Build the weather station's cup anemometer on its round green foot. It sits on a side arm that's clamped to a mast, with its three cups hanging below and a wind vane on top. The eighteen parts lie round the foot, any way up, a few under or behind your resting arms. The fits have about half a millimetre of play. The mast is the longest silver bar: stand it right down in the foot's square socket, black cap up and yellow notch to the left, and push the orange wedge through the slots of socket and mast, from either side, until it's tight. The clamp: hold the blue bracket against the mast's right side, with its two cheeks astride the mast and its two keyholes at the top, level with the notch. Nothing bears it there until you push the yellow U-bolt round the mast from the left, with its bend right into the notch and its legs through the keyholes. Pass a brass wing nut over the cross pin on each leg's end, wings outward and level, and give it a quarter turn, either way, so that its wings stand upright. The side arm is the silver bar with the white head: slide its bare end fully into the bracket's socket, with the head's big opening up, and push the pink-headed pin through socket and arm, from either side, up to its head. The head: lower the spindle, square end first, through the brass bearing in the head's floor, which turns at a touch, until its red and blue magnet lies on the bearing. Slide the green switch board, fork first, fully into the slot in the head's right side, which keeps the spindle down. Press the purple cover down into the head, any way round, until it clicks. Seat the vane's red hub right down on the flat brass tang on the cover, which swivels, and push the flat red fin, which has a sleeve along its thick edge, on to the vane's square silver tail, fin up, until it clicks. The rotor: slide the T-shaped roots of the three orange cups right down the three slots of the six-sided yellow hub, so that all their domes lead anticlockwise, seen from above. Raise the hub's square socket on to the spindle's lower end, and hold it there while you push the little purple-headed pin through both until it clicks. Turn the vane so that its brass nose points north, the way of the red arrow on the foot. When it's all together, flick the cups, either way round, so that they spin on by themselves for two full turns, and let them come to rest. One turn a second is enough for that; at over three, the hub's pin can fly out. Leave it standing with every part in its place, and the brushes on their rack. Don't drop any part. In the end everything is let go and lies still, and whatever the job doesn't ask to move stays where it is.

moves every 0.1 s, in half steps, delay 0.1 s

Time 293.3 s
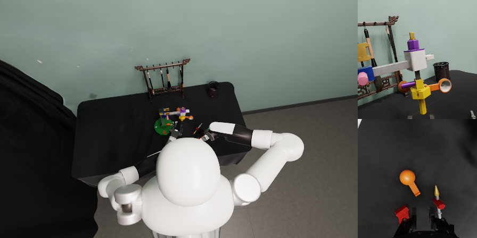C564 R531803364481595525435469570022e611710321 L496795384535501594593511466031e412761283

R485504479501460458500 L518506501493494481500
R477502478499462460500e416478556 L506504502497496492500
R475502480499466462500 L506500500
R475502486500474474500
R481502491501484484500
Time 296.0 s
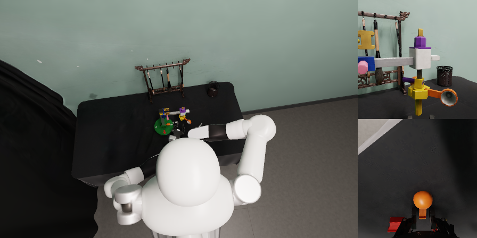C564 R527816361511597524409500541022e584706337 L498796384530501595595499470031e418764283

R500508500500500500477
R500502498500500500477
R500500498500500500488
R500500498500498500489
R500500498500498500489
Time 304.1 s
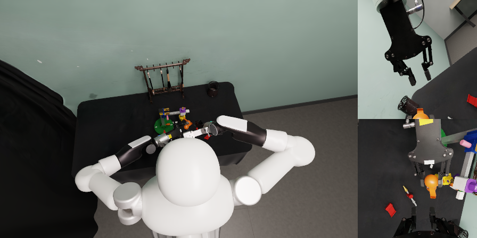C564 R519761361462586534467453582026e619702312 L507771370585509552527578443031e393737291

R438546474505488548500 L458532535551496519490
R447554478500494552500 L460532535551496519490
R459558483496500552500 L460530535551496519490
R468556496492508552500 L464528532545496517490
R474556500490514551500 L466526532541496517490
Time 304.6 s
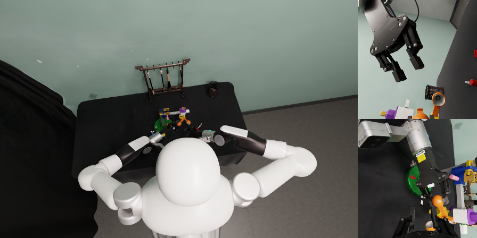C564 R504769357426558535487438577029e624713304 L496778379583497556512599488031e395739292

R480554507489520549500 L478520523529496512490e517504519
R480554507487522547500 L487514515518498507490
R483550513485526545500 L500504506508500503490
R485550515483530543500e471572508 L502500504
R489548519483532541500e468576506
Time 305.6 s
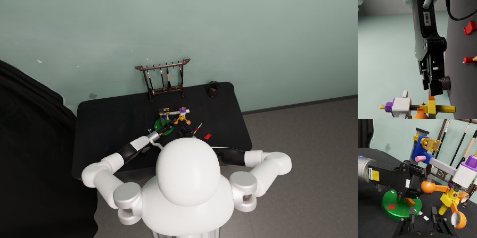C564 R498787370433508574571476567029e611743306 L492781383582492557505600507031e398741295

R500532534478544525500
R502532536476544522500
R505524538479540517500
R507522539481536513500
R508516529487526509500e465532490
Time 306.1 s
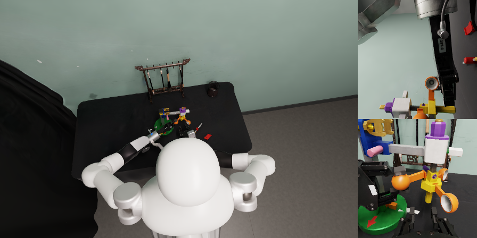C564 R501794381464515592593502536029e598755306 L492781383582492557505600507031e398741295

R503510516492516505500e477524486
R502508506496508502500
hold
hold
hold
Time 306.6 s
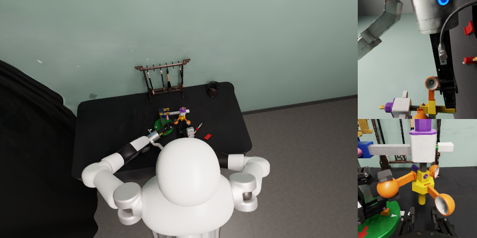C564 R501796384473518595596506526029e593759305 L492781383582492557505600507031e398741295

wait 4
R495506518
R492508534498502500500
R492502532
R492500526
R492504524
R494502524
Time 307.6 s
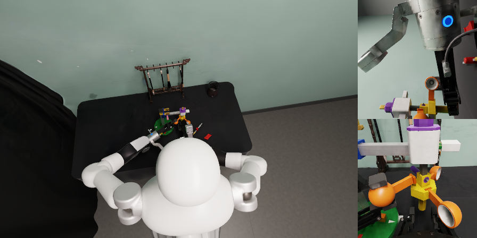C564 R500798390474519595597506525029e590760307 L492781383582492557505600507031e398741295

R495500520498500502500
R497500512
R495498510
R495502512
R495502516
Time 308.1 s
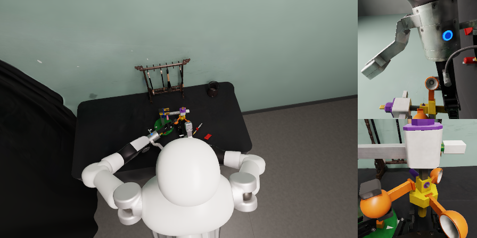C564 R499798394474520595597507525029e588760308 L492781383582492557505600507031e398741295

R497500514
R497498508502500500470
R498498504502500500470e496506494
R498500500500500500482
R500502498498500500486
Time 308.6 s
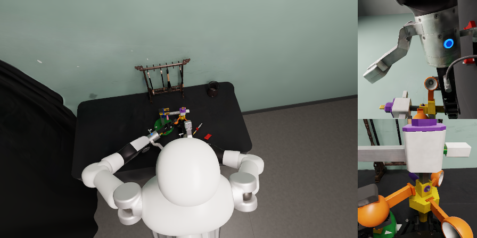C564 R498798396475519595597507524014e587760309 L492781383582492557505600507031e398741295

R498500500500500500486
R498500500500500500486
R498500500500494500490
R498500498500488500490
R502500498502476500490
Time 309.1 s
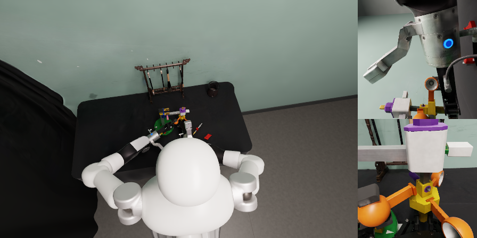C564 R498798396472519594596507527014e588760308 L492781383582492557505600507031e398741295

R500500500502468500490
R502502500502464500490
R502500500502464500490
R504502500504464498490
R504502500504462498490
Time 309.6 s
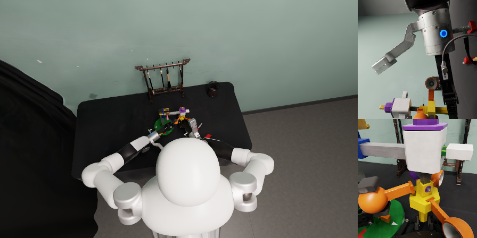C564 R497798395445517582583508555015e598754309 L492781383582492557505600507031e398741295

R504502500502464500490
R504502500502468500490
R504502502502478498490
R504502502502486498490
R502500502500492500490
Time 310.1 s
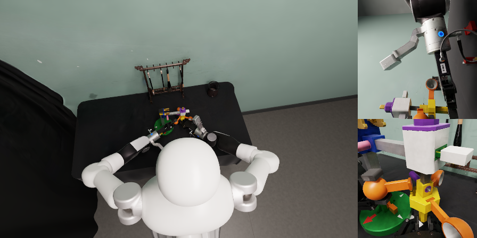C564 R497798395425515564565507575015e602749311 L492781383582492557505600507031e398741295

hold
hold
hold
hold
L500504504498500502490
L500508506496498504490
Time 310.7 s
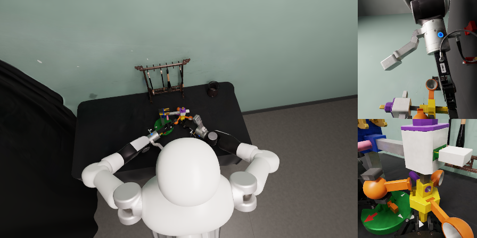C564 R497798395423515562563507577015e602748311 L492781383582493557505600506031e398741295

L500504504
hold
hold
hold
L498502504
L496506504
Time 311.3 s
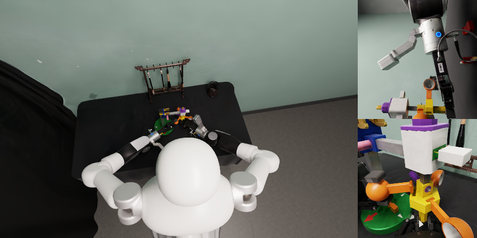C564 R497798395423515562563507577015e602748311 L492782383581494558503600505031e398741295

L498506502
hold
L504500498
hold
hold
L504502498
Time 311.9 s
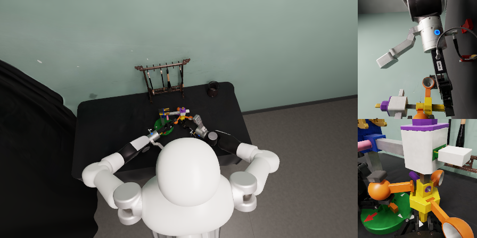C564 R497798395423515562563507577015e602748311 L492783384581495558503600505031e398741295

L504502496
L502502498
hold
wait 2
L500504500
L500508500500498500490
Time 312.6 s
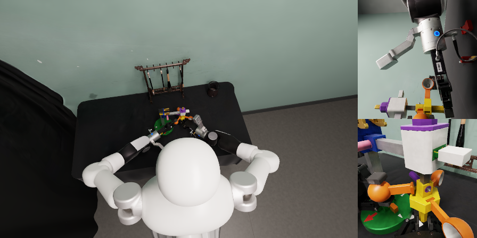C564 R497798395423515562563507577015e602748311 L492783384581494558503600505031e398741295

L500510498
L500508498
L498506500
L498506500
L498506500
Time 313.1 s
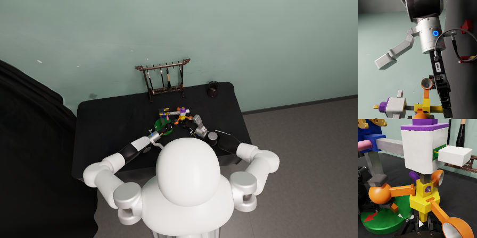C564 R497798395423515562563507577015e602748311 L492784384581494558504600505031e399741295

L498506498
L498504498
L498504498
L500504498
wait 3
L500504500496500504490
L500506500491500507490
L500502502489500509490
L500504502487500511490
L500506502491500507490
L500504502
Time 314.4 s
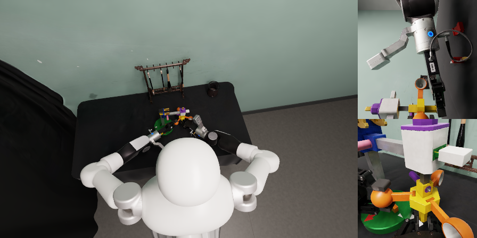C564 R497798395423515562563507577014e602748311 L492786384581504559497600497031e397739294

L500504502
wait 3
L485502491500498500514
L471500480500498500510
L460500469500500500508
L460490471
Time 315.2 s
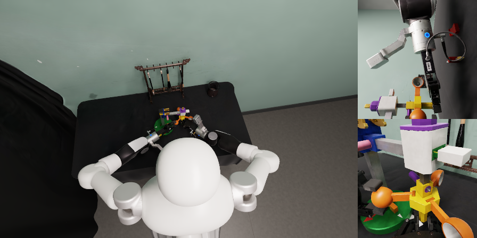C564 R497798395423515562564507577014e602748311 L489788381581506559496600496040e394738292

R500502498500500500514 L462486473
R500502498500500500508 L464486475
R511500489500500500506 L456486469
R521498479 L446486462
R519500481 L456488471
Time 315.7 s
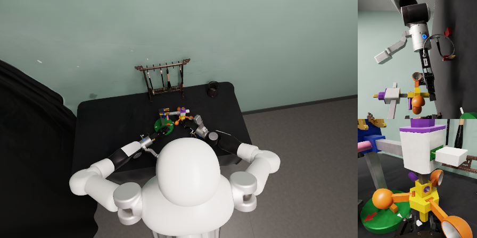C564 R498798394423515563564507577022e603748310 L478787373581506559496600496041e388733285

R536500478 L456488471
R554500472500496500500 L450484465
R546504477 L461488477
R547508493500498500500 L477488486
R556504500502496502500 L485486487
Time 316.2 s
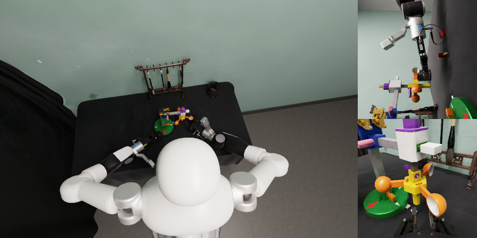C564 R508797390422514561563507578022e611744306 L467786365581506559495600496041e383728278

R578510509504496498500 L479488487
R571490511506494498500 L490488493
R565470510506494500500 L498488500
R557460512506494502500 L504488502
R529448510506494500500 L504488502
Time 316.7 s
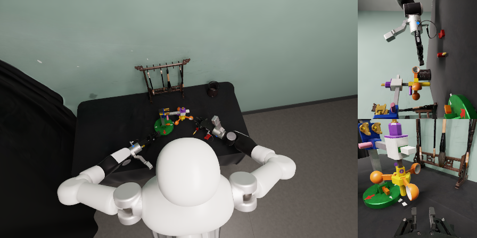C564 R524793392419511557558505581022e616739303 L464786363581506559495600496041e382727276

R504436506508494501500 L504488502
R488424501508494503500 L504488502
R476430498504494502477 L502490502
R468436498504496502477 L500494502
R468446498504496502488e502498496 L500496502
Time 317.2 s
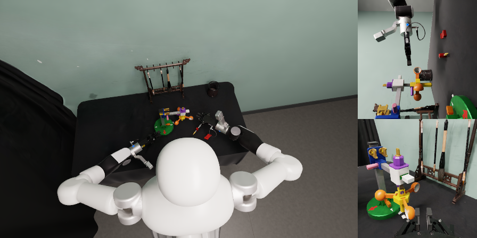C564 R524778393416507554555501584006e620733302 L465785363581505559496600496041e382727276

R478466497e502502496
R478482502
R474492504
R472488506
R478492502
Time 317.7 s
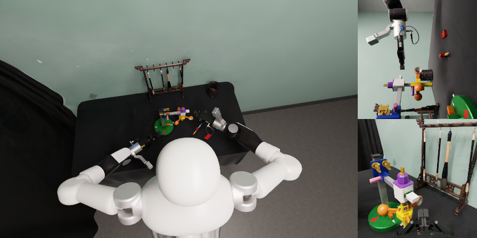C564 R518771394416506554554501584000e619733302 L464785363581505559496600497041e382727276

R482496503
R484500505
R483502507
R483502507
R484500505
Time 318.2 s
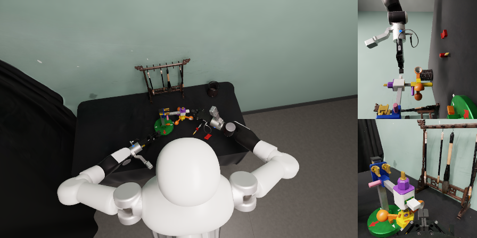C564 R514770396416506553554501584000e617735304 L464785363581505559496600497041e382727276

R488500503
R494502502
R496502500
hold
R496500498
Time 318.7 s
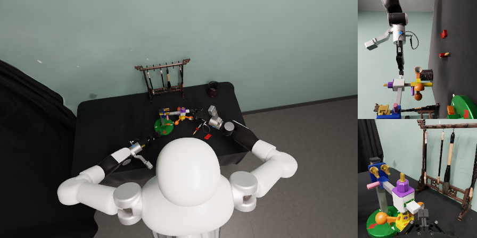C564 R513770397416506553554501584000e616735305 L464785363581505559496600497041e382727276

R496502498
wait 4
R496500498
R494500498502498500500
R490500497
R492502497
R492500497
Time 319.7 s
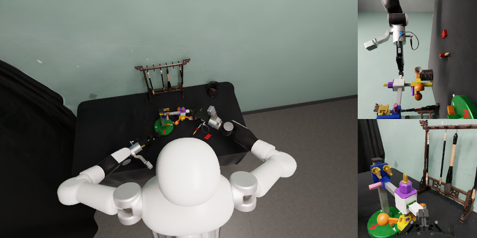C564 R511770397415505553553500585000e616736306 L464785363581505559496600497041e382727276

R492500497
R488500495
R488500495
R492500495
R492500495
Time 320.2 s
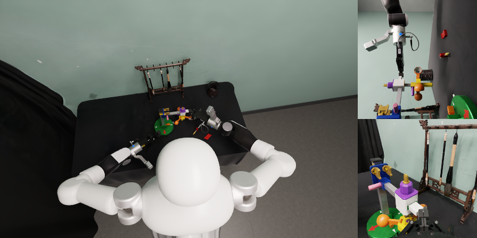C564 R510770397416505553553500585000e615736306 L464785363581505559496600497041e382727276

R494500496
R494500496
R494500496
R494500496
R496502496
R498502496
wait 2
R502502498 L507510511494492506460
R504502498 L517520521487482509460
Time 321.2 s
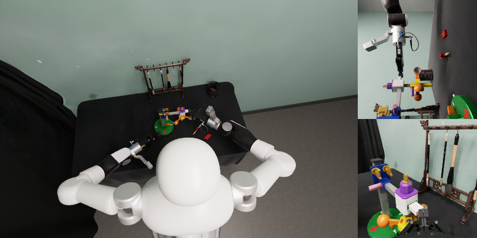C564 R510770396415505553553500585000e615736306 L465786364580506560495600495034e382727276

R506502498 L532528532479470513472
R510502501 L541538541473462516492
R522500499 L555538540473460516500
R534500498 L555538540473460516500
R559506482498500496500 L560540538471460514500
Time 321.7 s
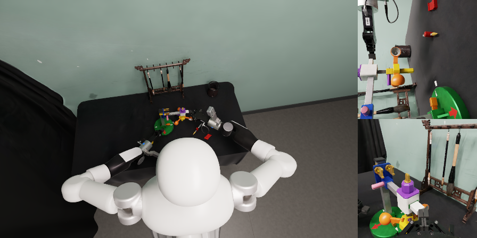C564 R511770395414505551552500586000e617735305 L470796375553532578485595471000e385731281

R578510467497500492500 L559538542473460514500
R585540458490500477540 L559530540475464512500
R581564451482496465540 L553526540479468513500
R582572449481494461540 L539522539487482507500
R581566455485496461522 L532520536494492502500
